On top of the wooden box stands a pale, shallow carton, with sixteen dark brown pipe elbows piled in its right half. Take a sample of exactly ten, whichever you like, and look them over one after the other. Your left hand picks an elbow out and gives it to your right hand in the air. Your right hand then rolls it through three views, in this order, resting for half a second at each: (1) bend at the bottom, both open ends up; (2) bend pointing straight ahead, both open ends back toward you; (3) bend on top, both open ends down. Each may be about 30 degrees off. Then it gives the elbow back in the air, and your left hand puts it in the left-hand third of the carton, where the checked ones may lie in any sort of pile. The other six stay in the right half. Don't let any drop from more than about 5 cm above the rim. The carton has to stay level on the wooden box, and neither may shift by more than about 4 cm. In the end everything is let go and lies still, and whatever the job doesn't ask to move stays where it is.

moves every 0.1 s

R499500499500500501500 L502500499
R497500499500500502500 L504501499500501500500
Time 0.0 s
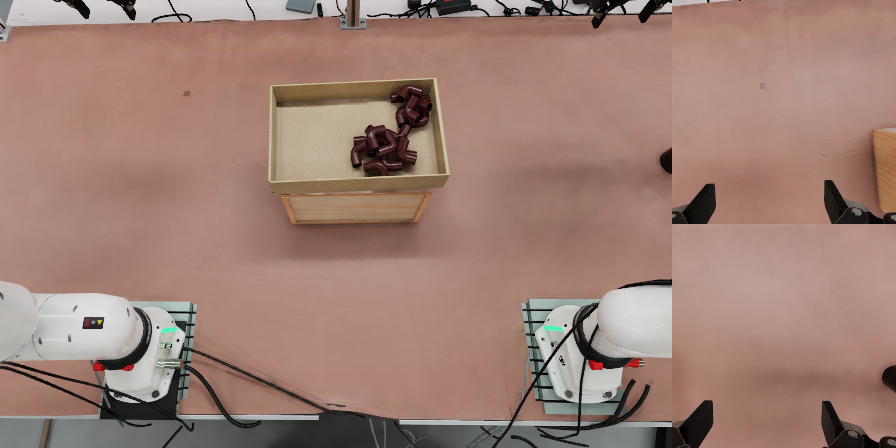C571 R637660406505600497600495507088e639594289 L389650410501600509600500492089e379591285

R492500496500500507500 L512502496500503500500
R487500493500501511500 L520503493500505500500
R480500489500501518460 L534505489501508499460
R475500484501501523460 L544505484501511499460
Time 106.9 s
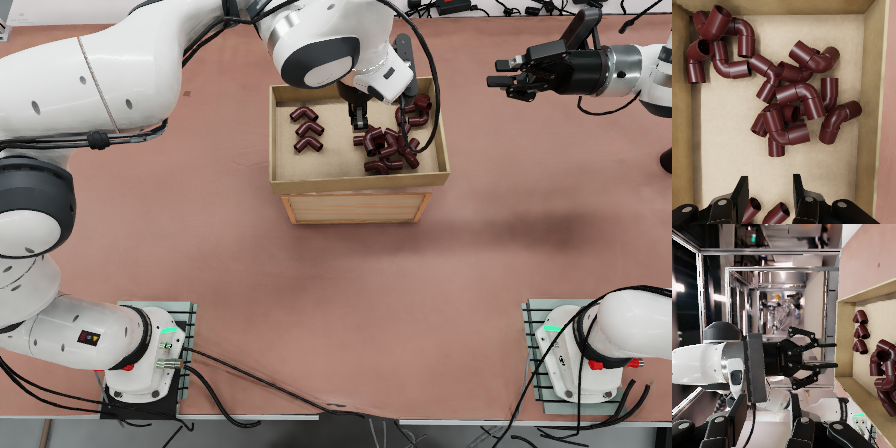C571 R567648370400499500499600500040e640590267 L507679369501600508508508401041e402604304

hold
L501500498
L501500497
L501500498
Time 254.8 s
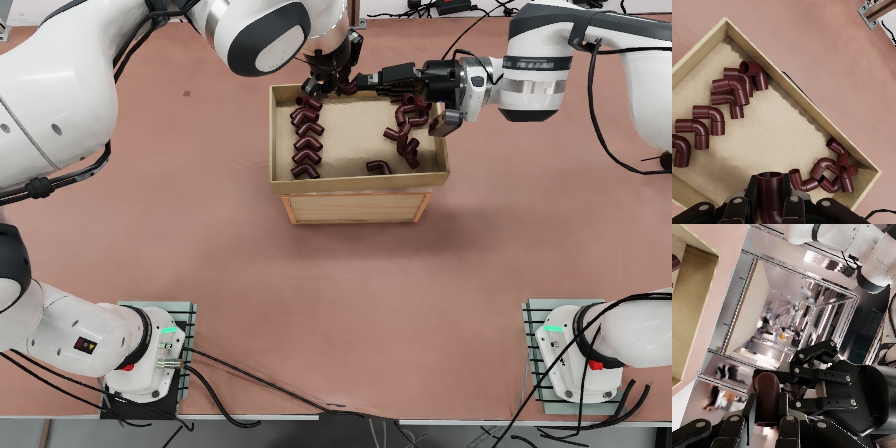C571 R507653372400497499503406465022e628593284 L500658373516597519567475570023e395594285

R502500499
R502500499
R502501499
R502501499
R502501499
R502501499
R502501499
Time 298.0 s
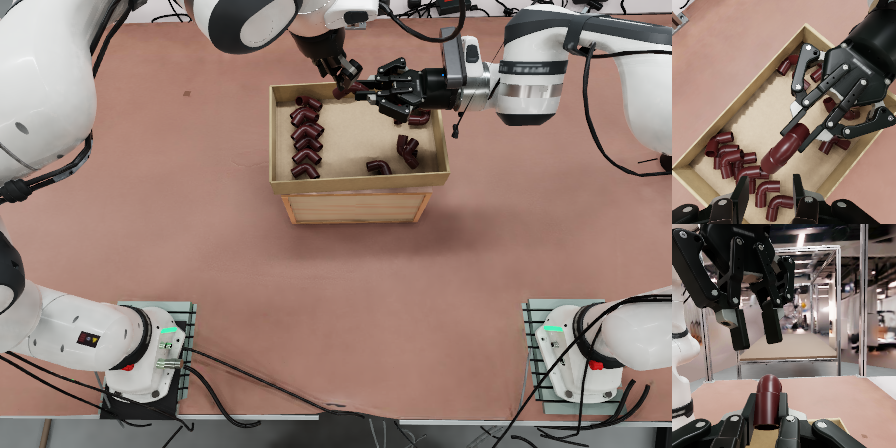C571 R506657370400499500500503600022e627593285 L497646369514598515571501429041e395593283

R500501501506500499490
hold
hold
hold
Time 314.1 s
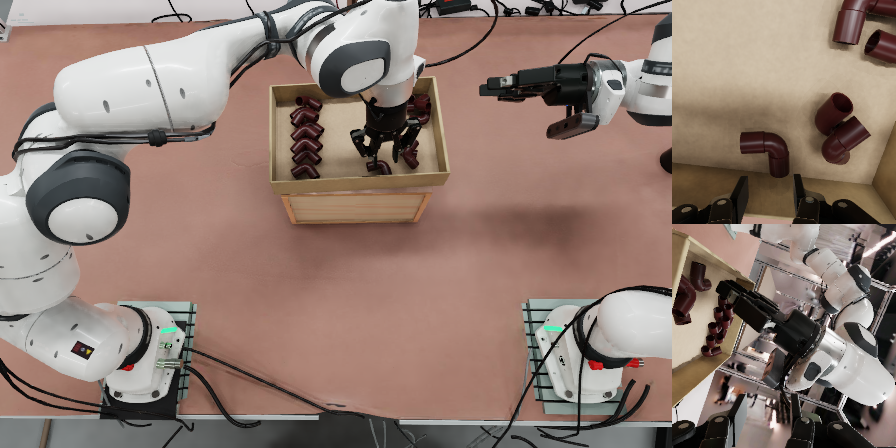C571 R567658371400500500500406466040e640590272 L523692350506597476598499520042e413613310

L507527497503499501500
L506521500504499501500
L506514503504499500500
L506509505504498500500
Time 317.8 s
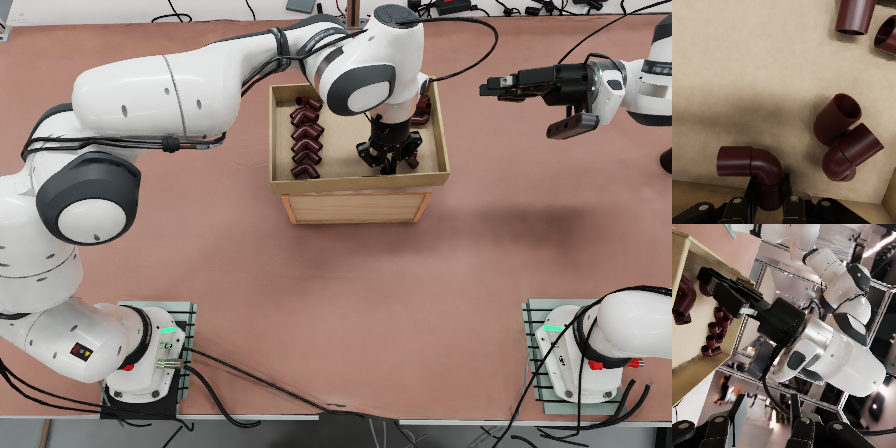C571 R567658371400500500500406465040e640590272 L525699349505598479598500521023e415614310

L493450508504517495490
L488453510507528493490
L481462512510542491490
L475469515513551490490
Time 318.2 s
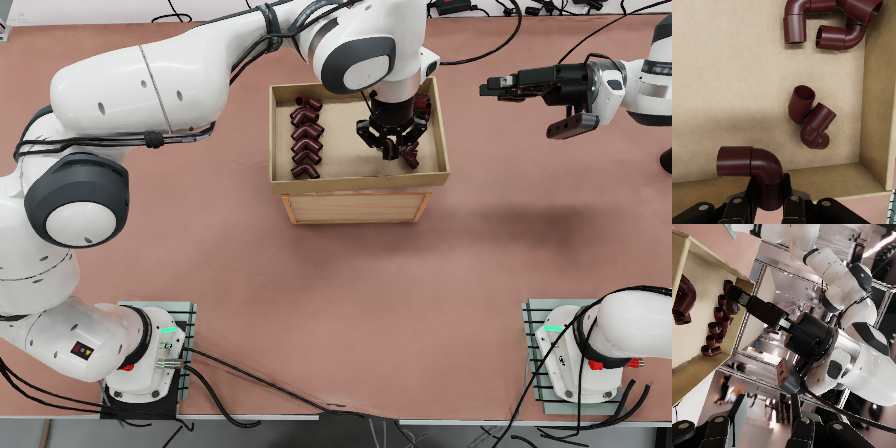C571 R567658371400500500500406465040e640590272 L525685353508598482599491492023e413612309

L470473517515558491490
L465476518517561492490
L463477518519563493490
L462477518520564494490
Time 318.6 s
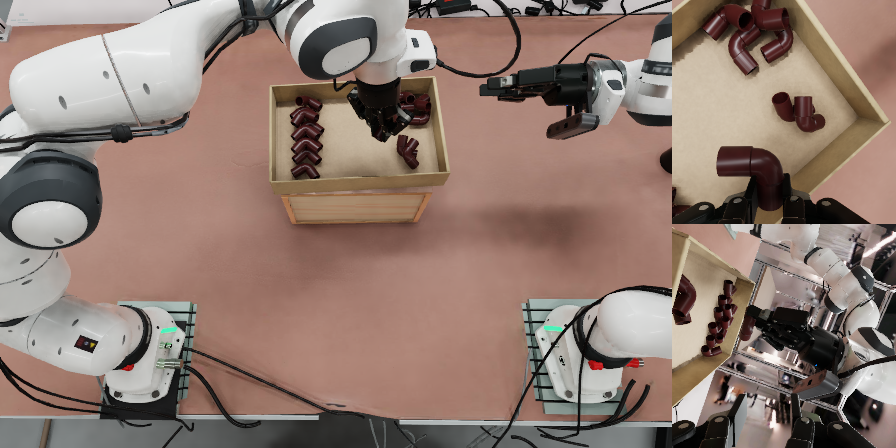C571 R567658371400500500500406465040e640590272 L519676359511599490574486434023e407607307

R495500500 L461477518521564497490
R490500500 L460478518522564498490
R467499500 L461479518522564501490
R447498502 L461480519523563502490
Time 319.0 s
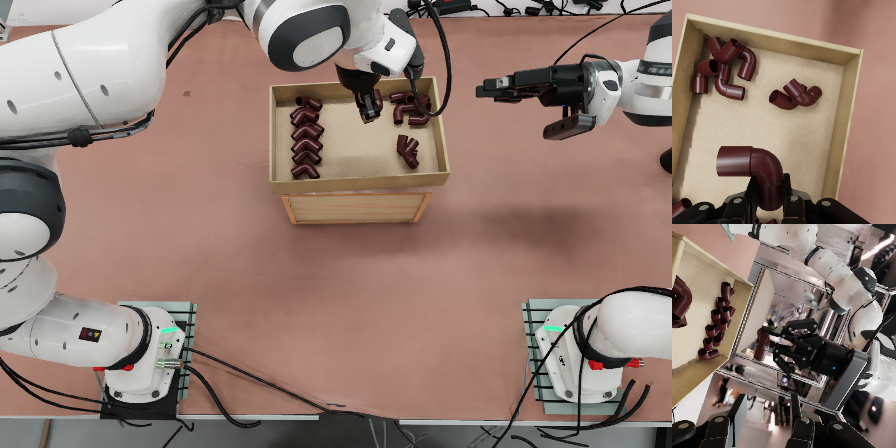C571 R563657370400499498501406465040e639590272 L512668366514599501516498401023e400602302

R424498504 L462482518523562504490
R410498504 L464484516523562506490
R406498505 L467488512522555507490
R408499508 L471491509520549507490
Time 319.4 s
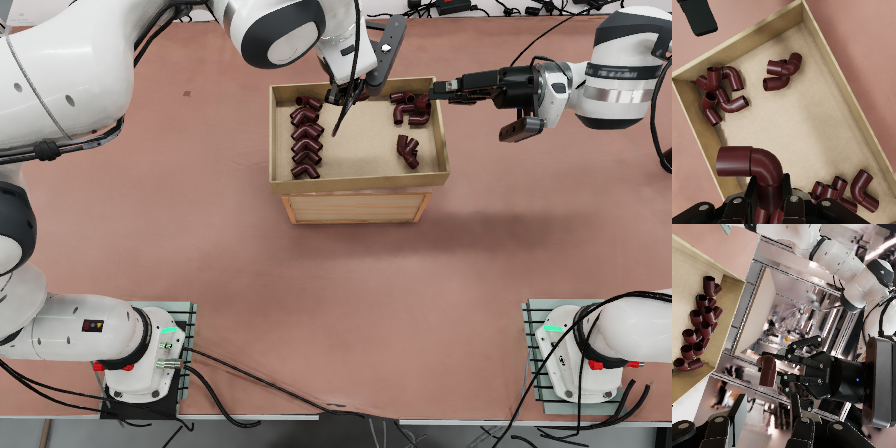C571 R541656368400500498500407464040e636590271 L506662371516598511462516409023e395597296

R427501513 L476496504515536506490
R444504516 L480499500511525505490
R467505519498502502500 L484502497507514504490
R482506520498503502500 L488503496504508502490
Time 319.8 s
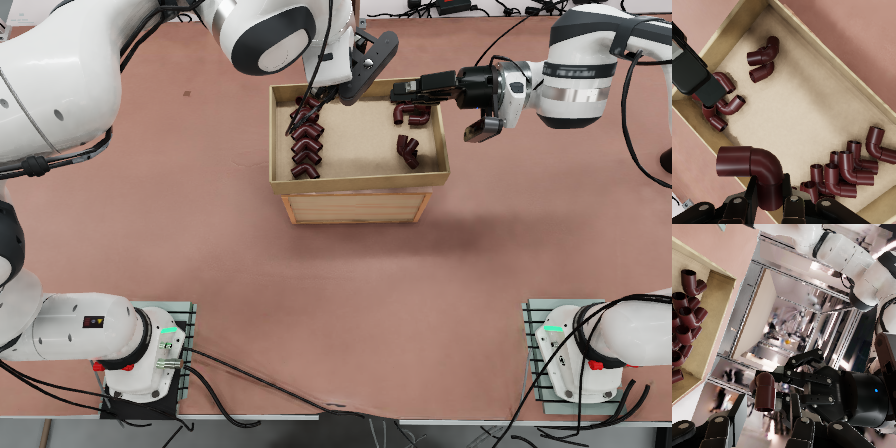C571 R523655367400501497500407464040e633591275 L502660373516597518434524428023e393595291

R490505518499503502500 L489503496503504501490
R493504515499503501500 L489503497502502501490
R493503513499503501500 L489503497
R493503513499503501500 L489503497
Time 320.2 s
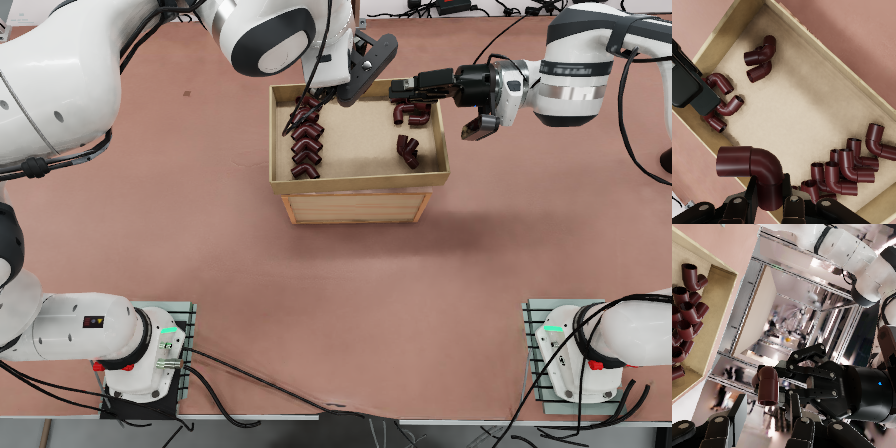C571 R522655369400501499500407464040e632591277 L502660374516597518433524430023e393595290

R493504510 L490503496
R495504507 L491501496
R497503505 L494500496
R500501503 L497498496
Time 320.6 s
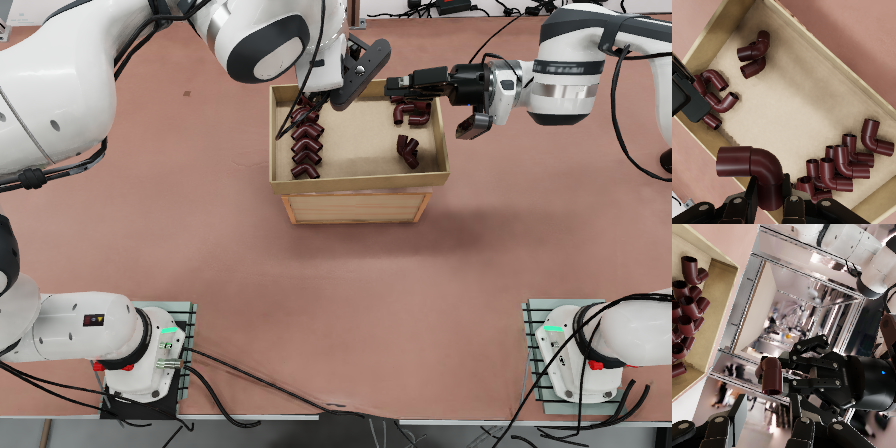C571 R520656371400500500500406465040e631592279 L499661373515597519432524430023e393594287

R501499501 L500498498
R502498500
R502498498 L502500502
R502498498 L502501502
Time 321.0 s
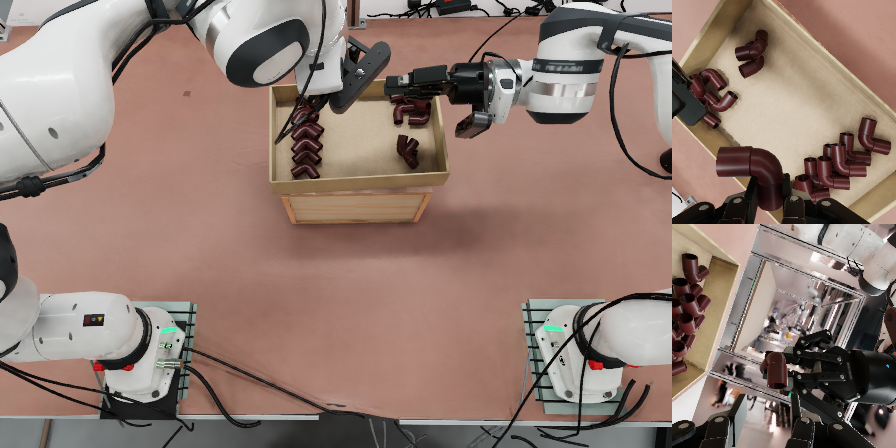C571 R520656372400500500500406465040e631592280 L499660372514597520432525431023e393593286

R502499498 L502501502
R502499497 L503501501
R501499497 L503501501
R501499497 L503501500
R502499497 L503501500
R502499498 L503501500
R502499498 L503501501
R498498497 L503501501
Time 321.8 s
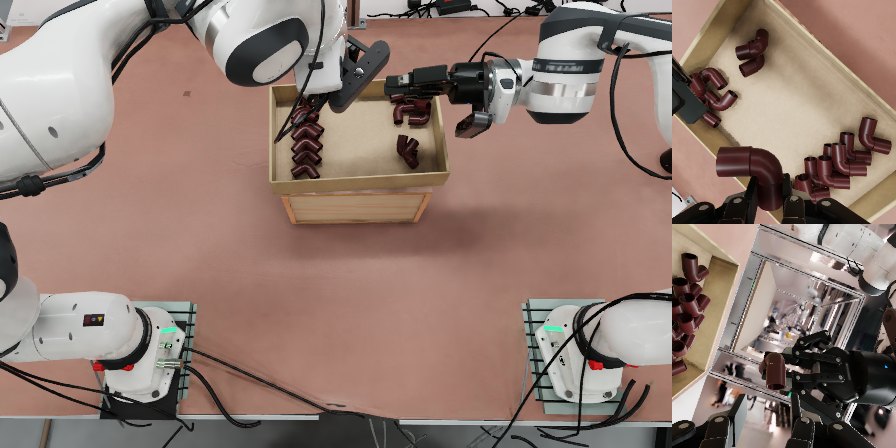C571 R520656372400500500500406465040e631592280 L499661372515597520433525430023e393593286

R494499496 L503501501
R486499496501500500500 L503500500
R479500496 L503499500
R478500497 L502498500
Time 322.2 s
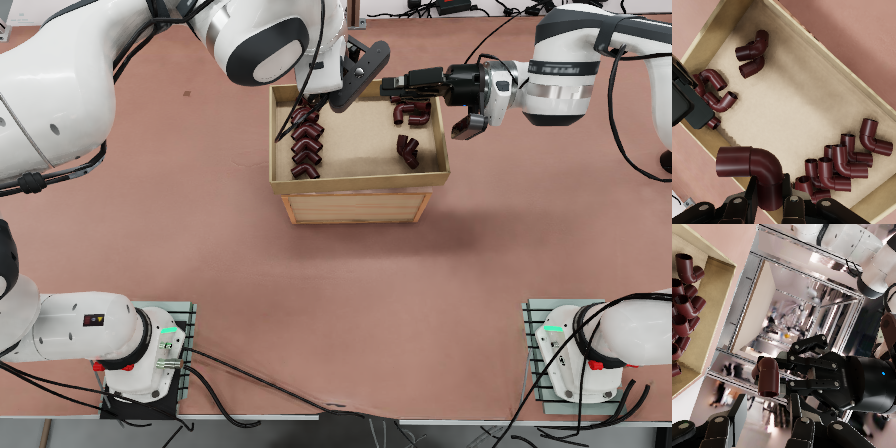C571 R517656370400500500500407464040e631592279 L499661372515597519433524430023e393594286

R478500499502500500500 L502498500
R484500502
R489501504
R492502505
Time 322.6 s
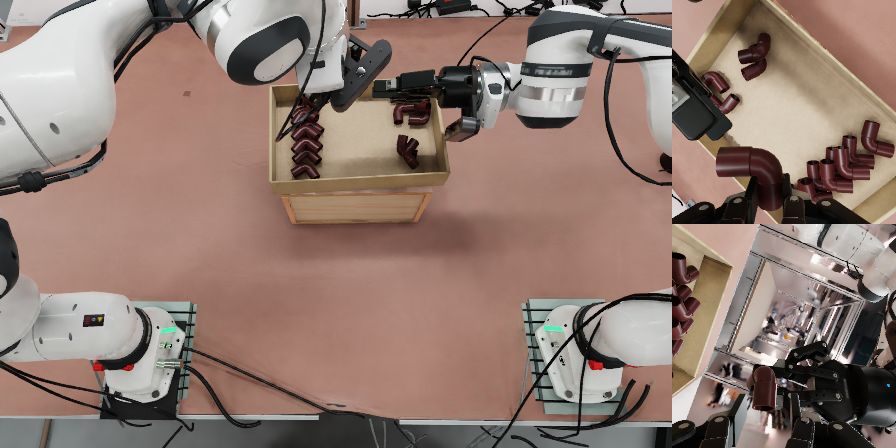C571 R514655369400500500500407462040e630592279 L500661372516597519432525431023e393594287

R493503506 L498500500
R493503505 L498500500
R494503505
R494503504
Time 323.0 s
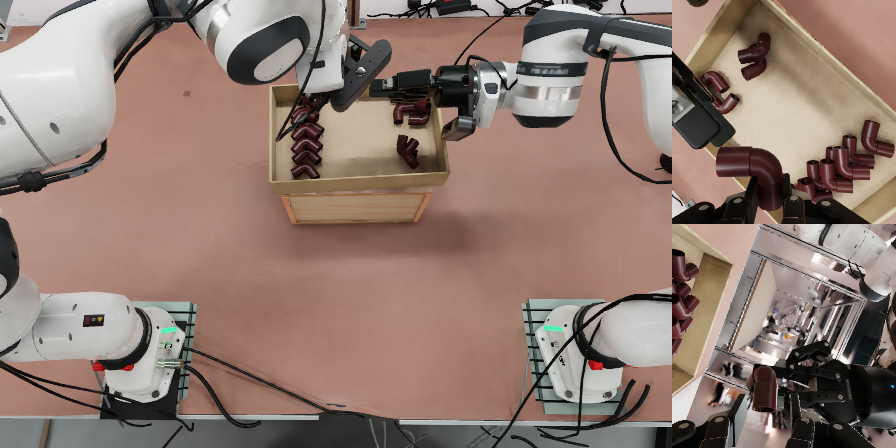C571 R513655370400500500500407462040e630592280 L500661372516597519432525431023e393594287

R494502503
R488501502
R482500501
R483499500
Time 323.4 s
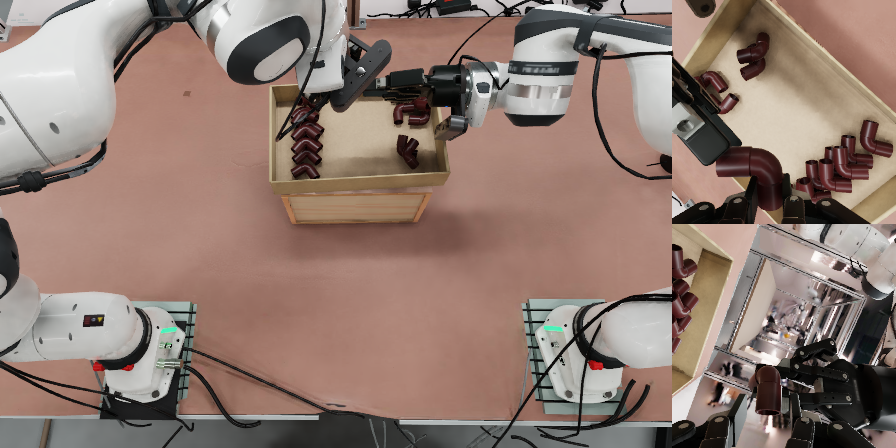C571 R509656371400500500500407463040e628593283 L500661372515597519432524430023e393594287

R485499499
R491499499
R496499499
hold
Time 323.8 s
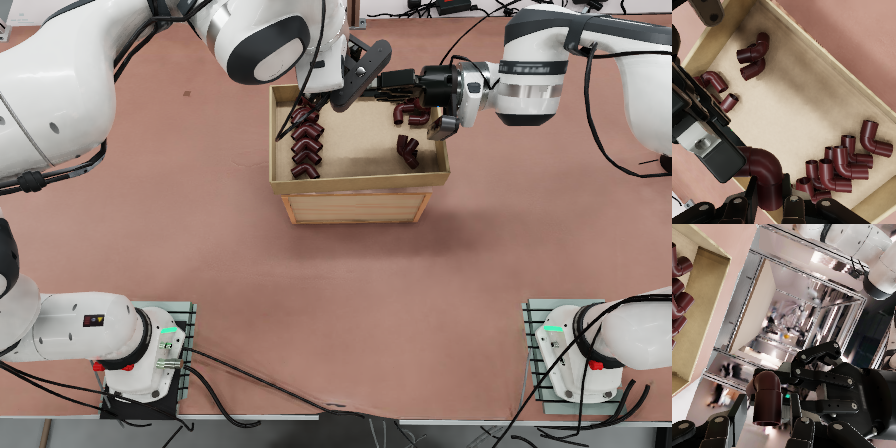C571 R506656371400500500500407463040e627593284 L500661372515597519432524430023e393594287

hold
R501498499500500500460
R501498499500500500460
R502499500500500500460
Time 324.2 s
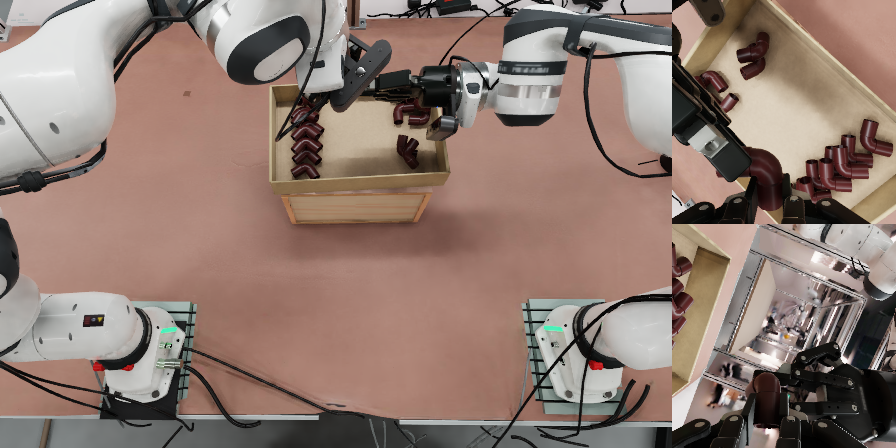C571 R506656371400500500500407463023e627593284 L500661372515597519432524431023e393594287

R502499500500500500477
R502499500500500500478
R502499500500500500478
R502499500500500500478
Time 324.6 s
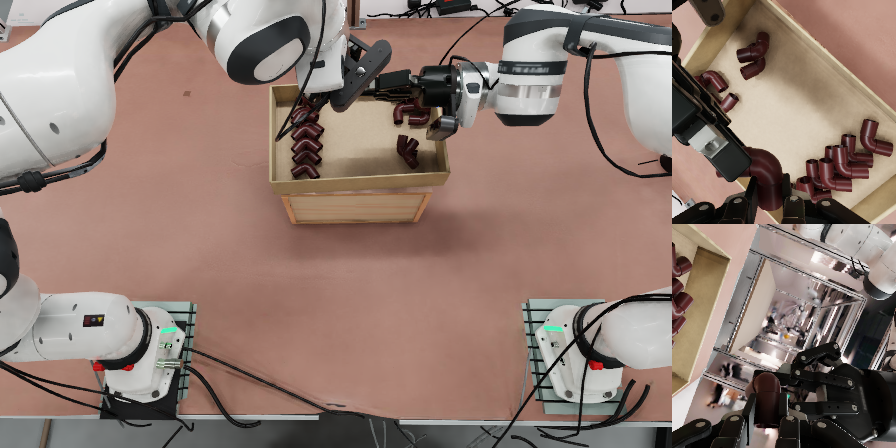C571 R506656371400500500500407463022e627593284 L500661372515597519432524431023e393594287

R502499500
R502499500
R502499500
R502499500
R502499500
R502499500
R502499500
R502499500
R502499500
R502499500
R502499500
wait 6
L499501500500500500518
L499501500500500500518
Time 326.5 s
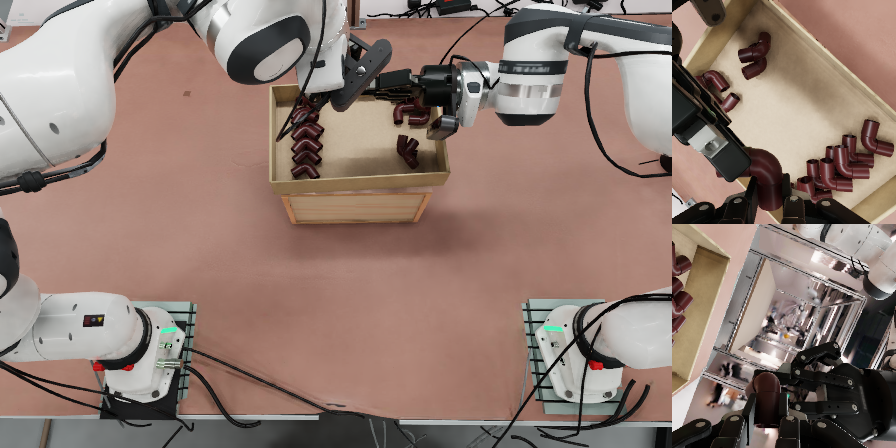C571 R506656371400499500500407462022e628593284 L500660372515597519433525430026e393594287

L499501500500500500518
L499501500500501500512
R497502494
R496502494
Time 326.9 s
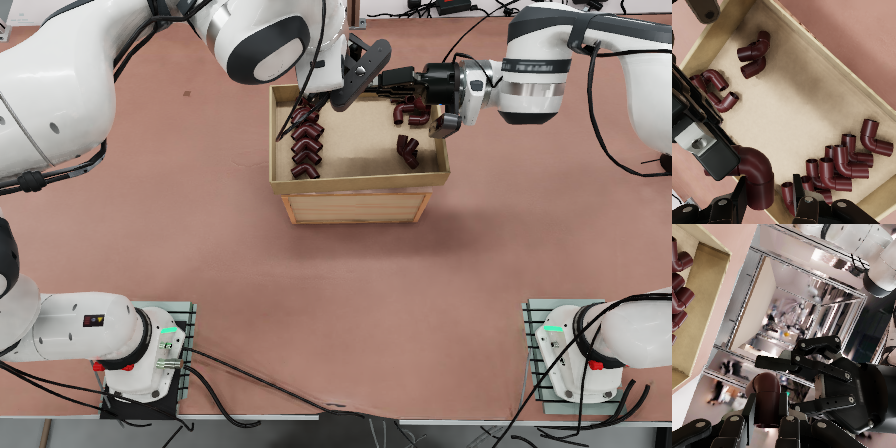C571 R507655372400499501500407462022e628593284 L499661373515597519433524430041e393594287

R496502494
R496501495
R496501496
R497501497
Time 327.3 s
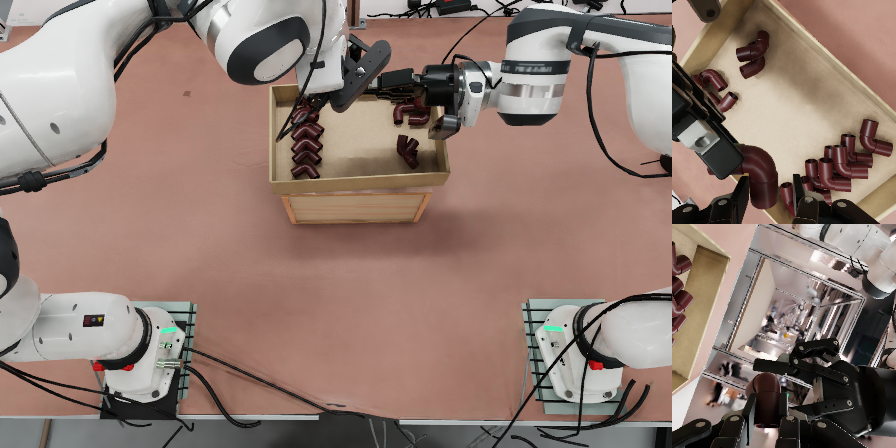C571 R507655371400499500501407463022e628593284 L499661372515597519433524430041e393594287

R498501499
L500497500
L500496500
L498484497
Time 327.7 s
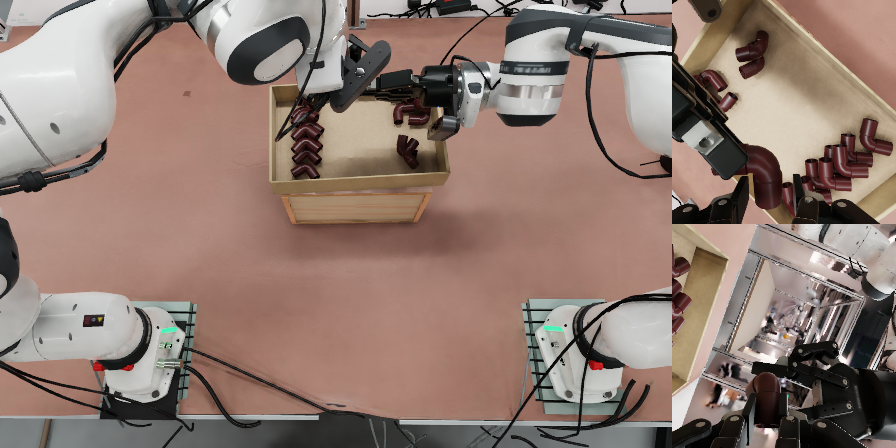C571 R506655370400499500501407463022e628593284 L499661372515597519432524431041e393594287

L496472495
L494461492
L493454488
R500501501510500499490 L494462489498491498500
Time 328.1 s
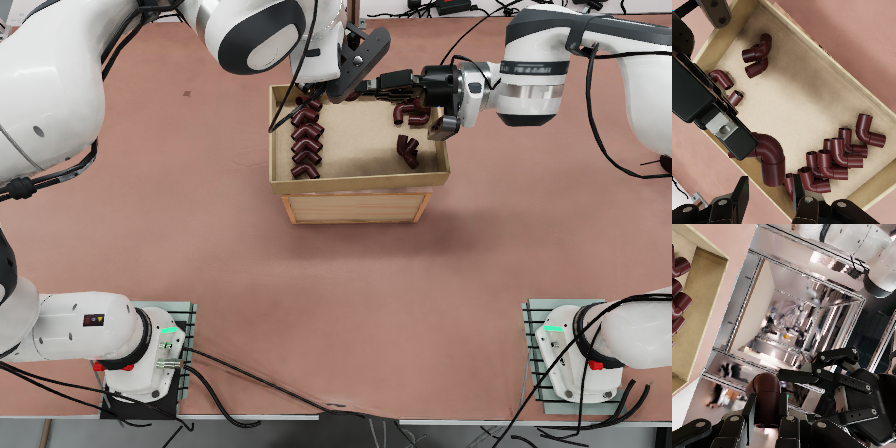C571 R506655370400499500501407462022e628593284 L498652372515597521432525431041e393593284

R500501501521500500490 L496473490496483497500
R499500501541501500490 L498484493493467494500
R499500501556501501490 L500490494491455492500
R499500501566501501490 L502491496490447490500
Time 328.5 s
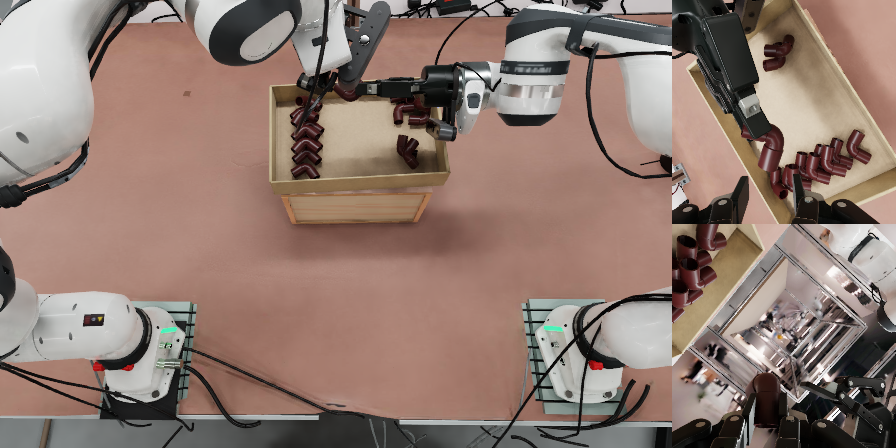C571 R506656370400500499500424435022e628593284 L496647370513597521453525415041e393593282

R499500501569501501490 L504490497490444490500
R499500501571501501490 L505490499490442490500
R499500502571501501490 L506491501491442491500
R499500502561500501490 L507493503491442491500
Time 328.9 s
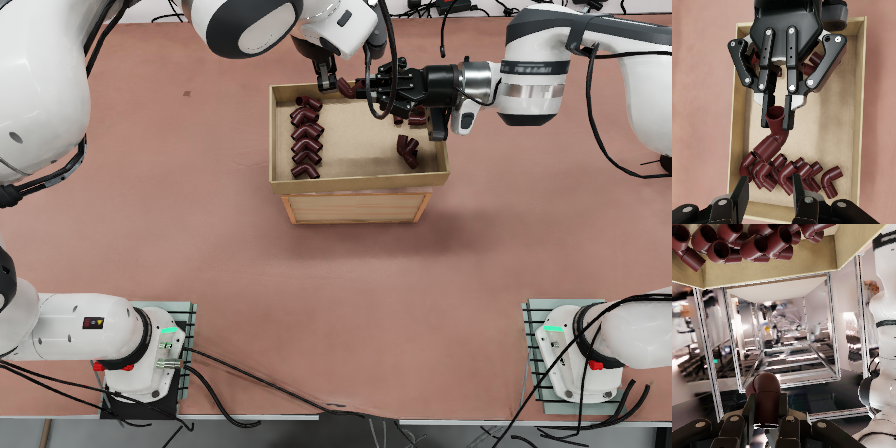C571 R507656370400501500500494400022e628593284 L495644369510597520518518403041e394593283

R498500502550500501490 L508495504491442491500
R498500501532500501490 L508497504492452492500
R498500501518500501490 L508499505493461493500
R498500501509500501490 L508500505495476496500
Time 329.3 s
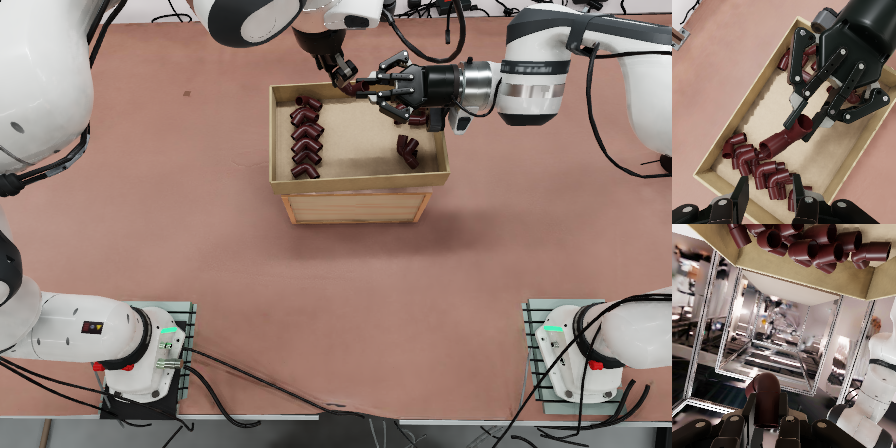C571 R507656370400501500500525403022e628593284 L496643369508598519559510420041e394594286

R498500501505500501490 L507500504497486498500
R498500501504500501490 L507501504498493499500
R498500501503500501490 L507501503498496499500
R498500501 L506501503498497500500
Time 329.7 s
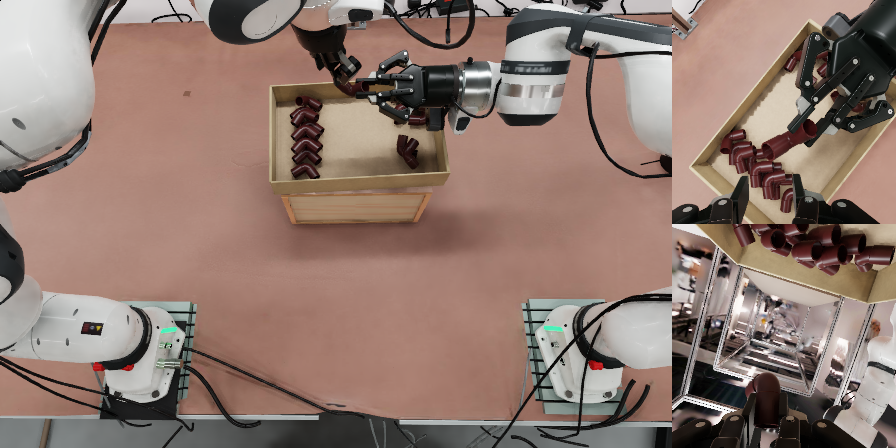C571 R507656370400501500500529404022e628593284 L496643369508598518567508427041e395594287

R498500502 L506501503498497500500
R498500502 L506501503
R498500502 L506501503
R498500502 L504501502
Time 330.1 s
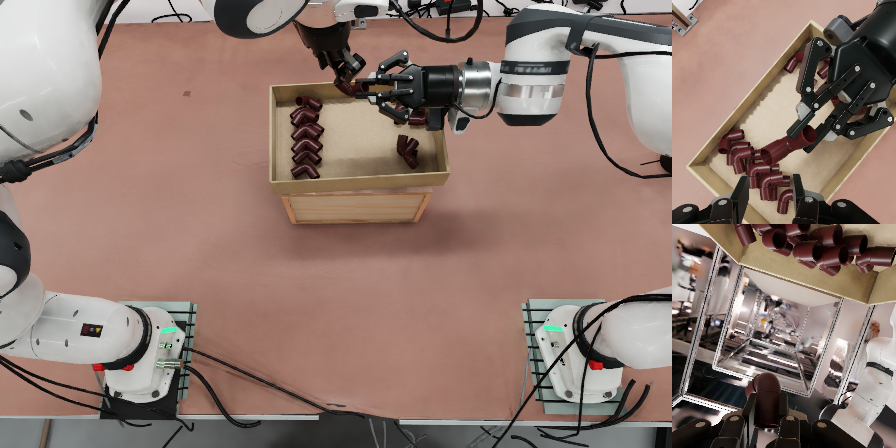C571 R506656370400501500500530404022e628593284 L497643370507598517569507428041e396595290

R498500502
R499500502511500501490
R499500503522500501490 L498498498
R499500503542500501490 L498498498
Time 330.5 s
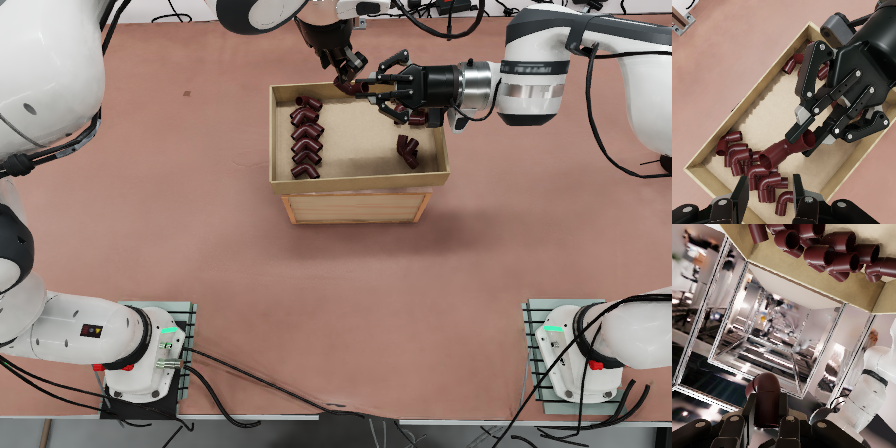C571 R506656370400501500500543410022e628593284 L498643370508598516569506428041e396596291

R499500502556500501490 L497499498
R498500502566500501490 L497499499
R498500501570499501490 L497499499
R498499501572499501490 L497499499
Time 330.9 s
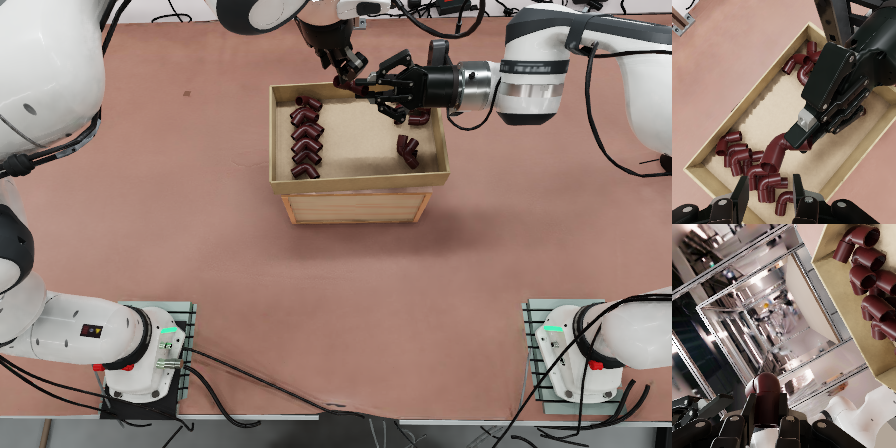C571 R506656370400500501500591458022e628593284 L498643370508598516569506428041e396596291

R499499501573499501490 L497499499
R499499501562499501490 L497499499
R499500500550499500490 L497499499
R499500500531499500490 L497500499
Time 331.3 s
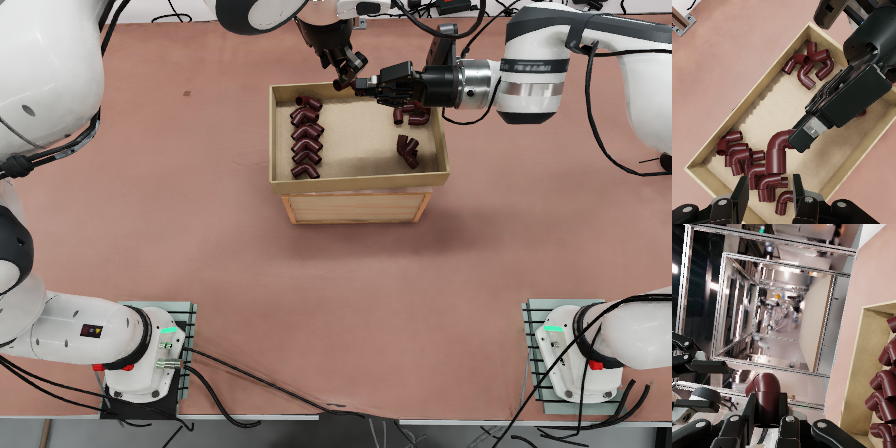C571 R506655371400500501500598520022e628593284 L498643370508598516569507428041e396596291

R499501500516499500490 L497501500
R499501500507499499490 L498502500
L498503500
L498502501
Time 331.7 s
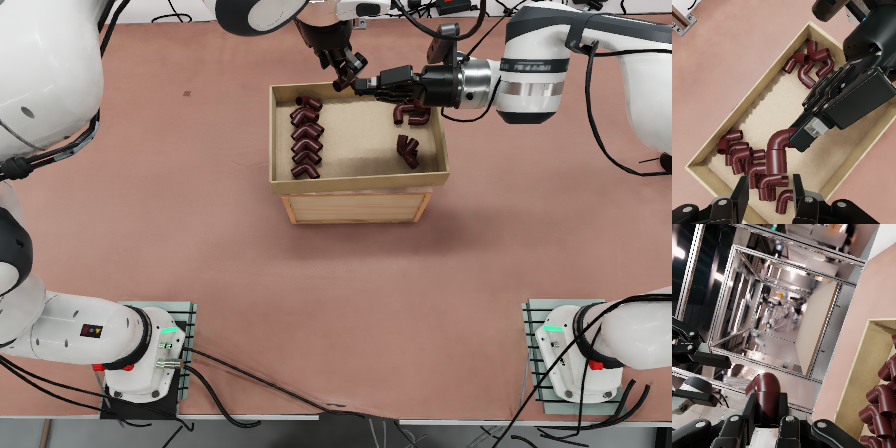C571 R506655371400499501500596529022e628593284 L498643370507598516569507428041e396595290

L498501501
hold
R500502500
hold
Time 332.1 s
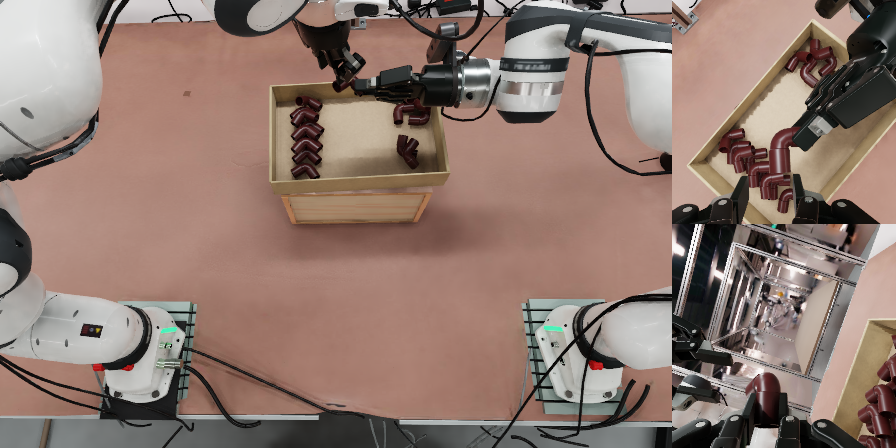C571 R506655371400500500500595530022e628593285 L497643370507598517569507428041e396595290

L502500500
L502500500
L502501500
R500500500509500500490 L502501500
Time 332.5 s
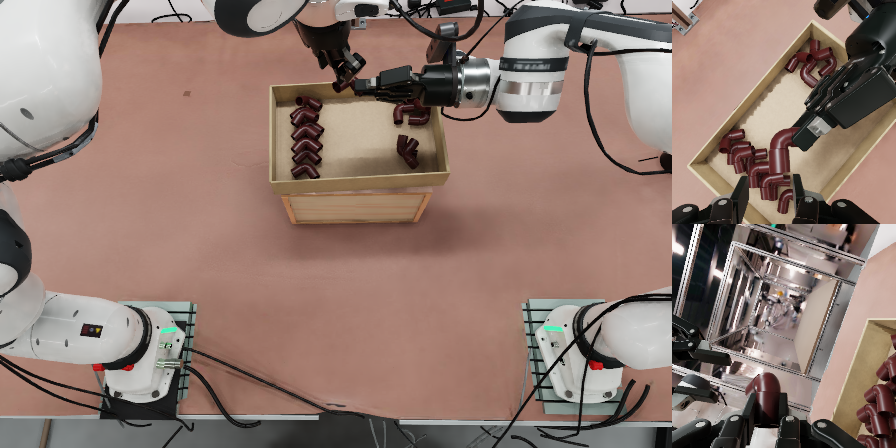C571 R506656371400500500500595531022e627593285 L497643370507598517569507428041e396595290

R500500500520500500490
R500500500538500501490
R500500500552500501490
R500500500561500501490
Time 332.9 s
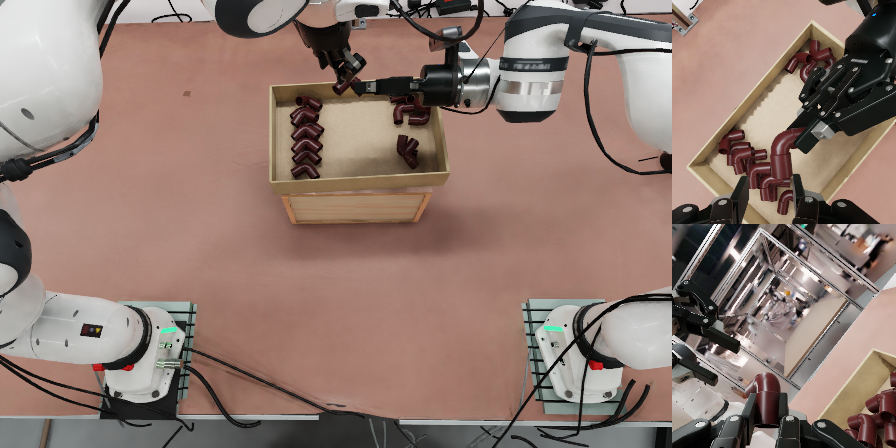C571 R506656371400500500500576565022e627593285 L497643370507598517569507428041e396595290

R500500500565500501490
R500499499566500501490
R500499499567501501490
R501499499557501500490
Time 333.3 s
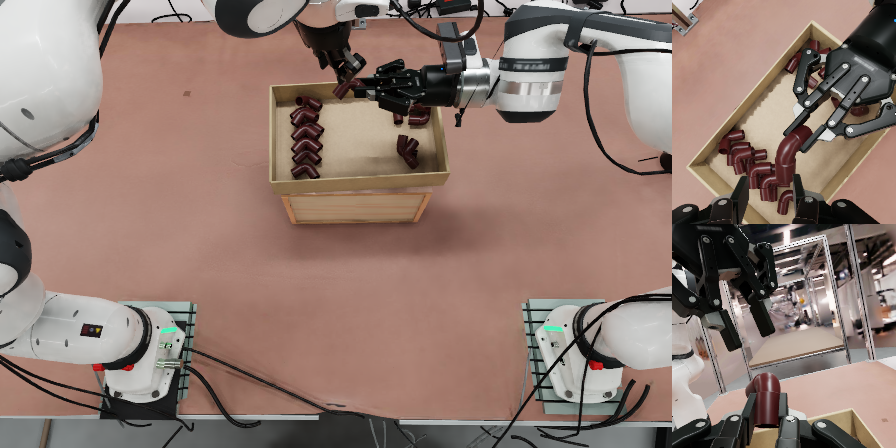C571 R506656371400500500499516599022e627593285 L497643370507598517569507428041e396595290

R501499500547501500490
R501499500529501500490
R501498500515501500490
R501498500506501500490
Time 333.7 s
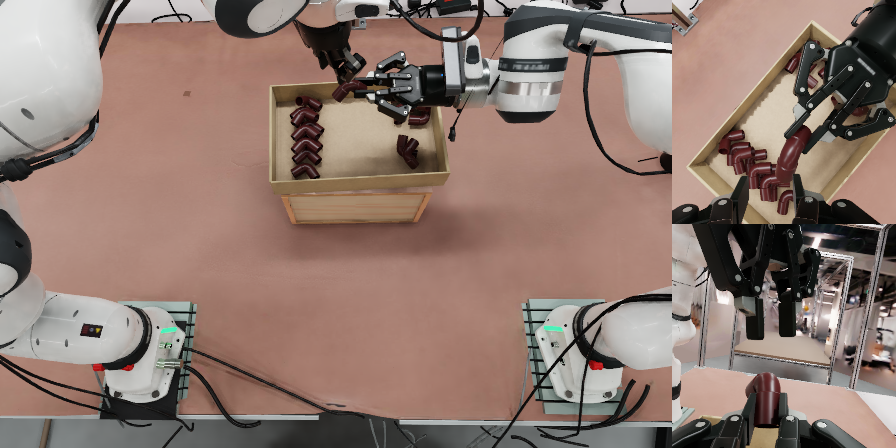C571 R506656371400500499499486599022e627593285 L497643370507598517569507428041e396595290

R501499499503501500490
R501499499
R502499499
R502499499
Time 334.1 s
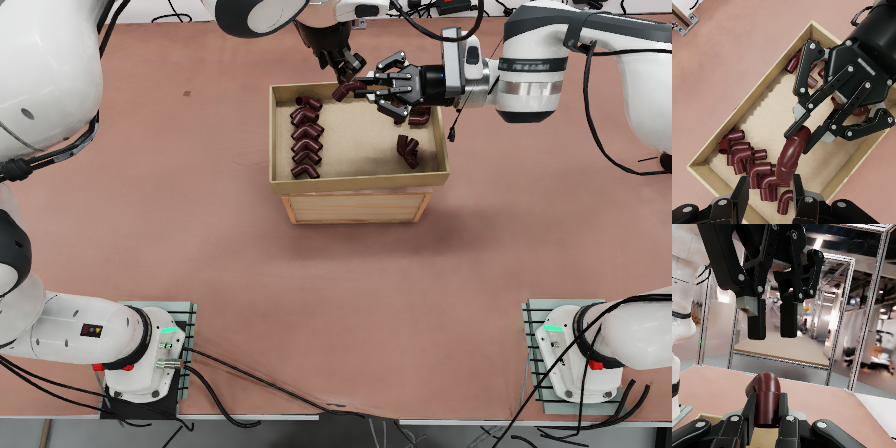C571 R506656371400500499499484599022e627593285 L497643370507598517569507428041e396595290

R502499500
R502499499
R501498499
R501498499
R501498499
R501498499
R502498499
R501498499
R501499499
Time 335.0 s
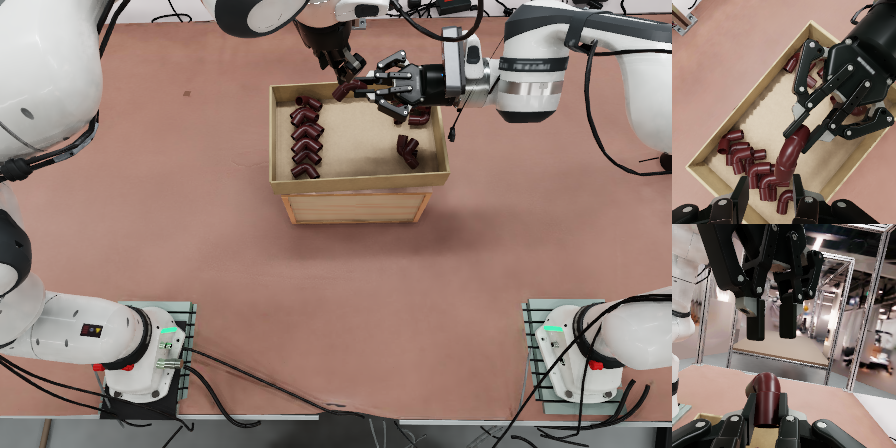C571 R506655371400500500500483599022e627593284 L497643370507598517569507428041e396595290

hold
hold
hold
hold
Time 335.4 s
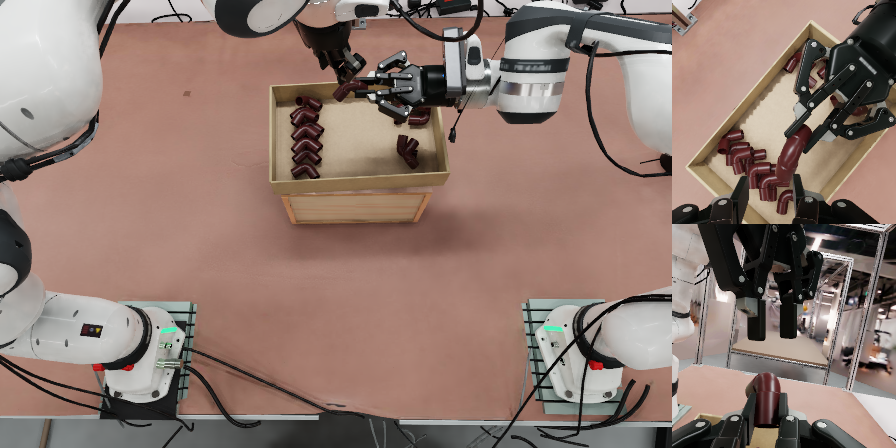C571 R506656371400500500500484599022e628593284 L497643370507598517569507428041e396595290

hold
hold
R500500500489500499490
R500500500478500498490
R500500500458501496490 L500501500501501499500
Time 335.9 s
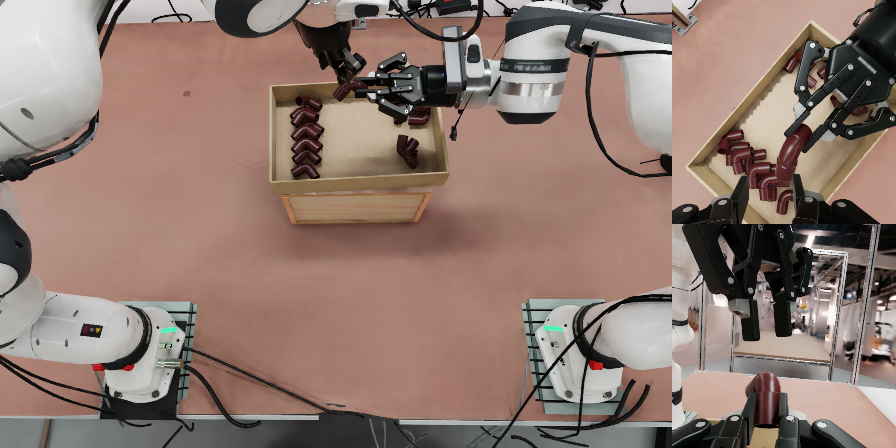C571 R506656371400500501501497600022e628593284 L497643370508598517569507428041e396595290

R500500499444501494490 L501503500502501498500
R500500499438502493490 L500508501504501496500
R499500498452501493490 L497508500503501497500
R499501498450500493490 L495511499505501498500
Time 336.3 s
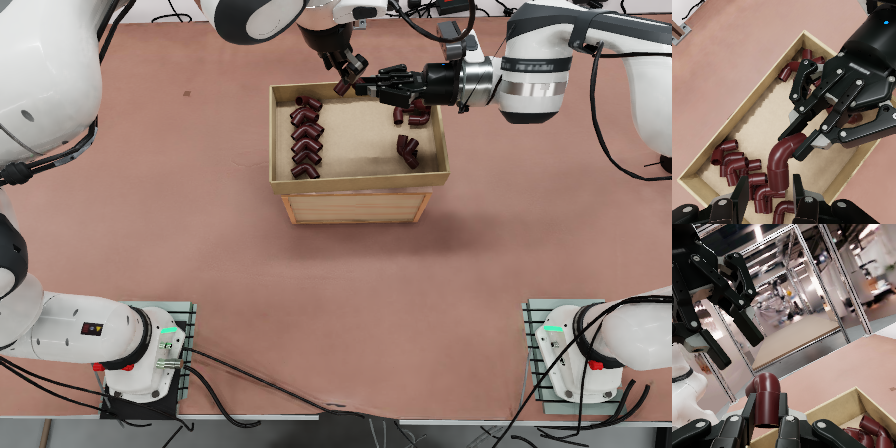C571 R507655371400504503505551586022e628593282 L499645371513598518568504427041e395594288

R498502498446501492490 L494512498506501497500
R498503499457501493490 L495510497505500498500
R497503500452502493490 L493512497506500498500
R497502499456502494490 L493509497505500499500
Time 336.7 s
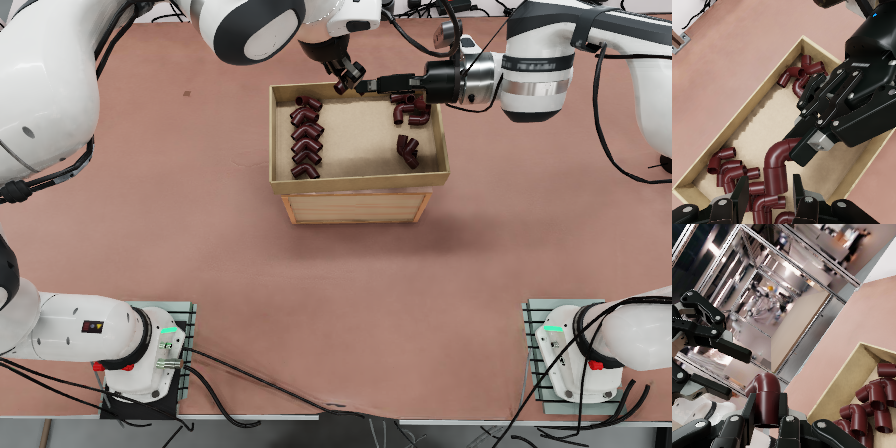C571 R507655371400510503510586550022e628592280 L500648371517596521567504426041e394593283

R497502499457502494490 L494508497505501498500
R497502500472501495490 L494504497504501499500
R497502500485499496490 L494502497503500500500
R497502500494498497490 L494500497
